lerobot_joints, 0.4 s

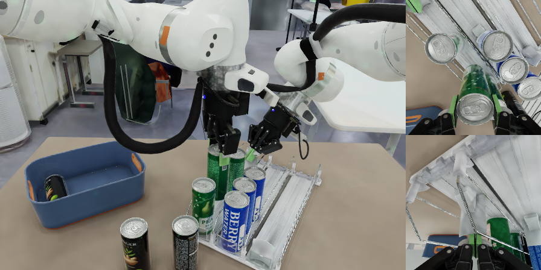R joints 4 30 8 -92 35 107 60, 593 -142 73, -29 55 -79, -89 -46 0, 0. L joints -50 10 5 -100 -1 111 25, 426 -36 185, 0 -1 -100, -93 -36 0, 52. Camera -153 9 562, 87 -1 -49, 0 -100 3
{"right_j1.pos": 4.3, "right_j2.pos": 30.4, "right_j3.pos": 8.3, "right_j4.pos": -92.0, "right_j5.pos": 34.7, "right_j6.pos": 106.9, "right_j7.pos": 60.4, "right_grip.pos": 1, "left_j1.pos": -50.1, "left_j2.pos": 9.9, "left_j3.pos": 5.1, "left_j4.pos": -100.4, "left_j5.pos": -1.3, "left_j6.pos": 111.3, "left_j7.pos": 25.0, "left_grip.pos": 63}

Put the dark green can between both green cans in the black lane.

{"right_j1.pos": 4.3, "right_j2.pos": 30.4, "right_j3.pos": 8.3, "right_j4.pos": -92.0, "right_j5.pos": 34.7, "right_j6.pos": 106.9, "right_j7.pos": 60.4, "right_grip.pos": 0, "left_j1.pos": -50.3, "left_j2.pos": 11.1, "left_j3.pos": 5.3, "left_j4.pos": -104.3, "left_j5.pos": -1.2, "left_j6.pos": 116.6, "left_j7.pos": 24.9, "left_grip.pos": 31}
